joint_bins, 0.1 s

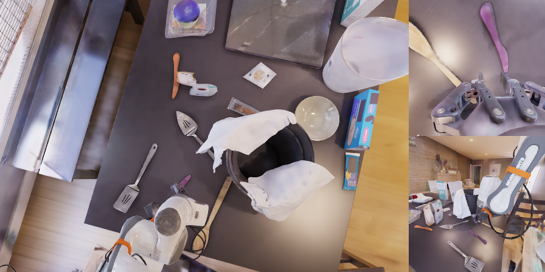R joints 70 9 -54 -157 7 171 39, 431 84 92, 17 -5 -98, 48 88 4, 37. Camera 519 72 1431, 10 5 -99, 47 -88 0

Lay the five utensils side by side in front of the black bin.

135 139 128 140 136 116 150 108
